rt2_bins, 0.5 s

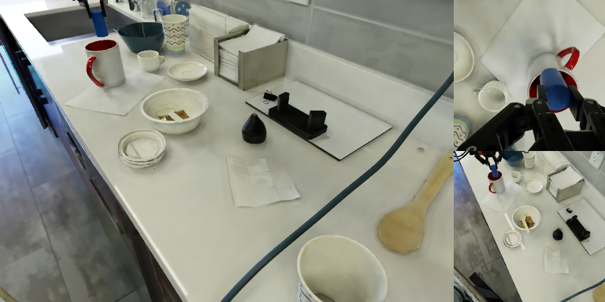R 582 250 206, 3 0 -100, -77 64 -2, 30. Camera 64 -426 406, 67 40 -63, 51 -86 -1

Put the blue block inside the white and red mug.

0 136 146 99 128 129 127 255
